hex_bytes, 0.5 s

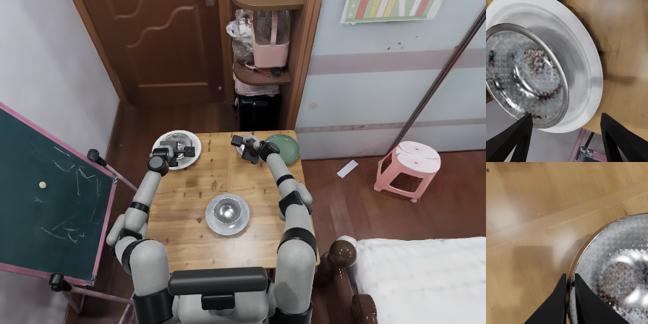R -4 1093 767, -48 84 25, 30 -11 95, 7. L -312 1046 735, -1 91 42, 4 42 -91, 59. Camera 1148, -1 83 56, 100 1 0

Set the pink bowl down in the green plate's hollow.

8C48286D07FB8087FFFFF7F387F68E8037FD801007
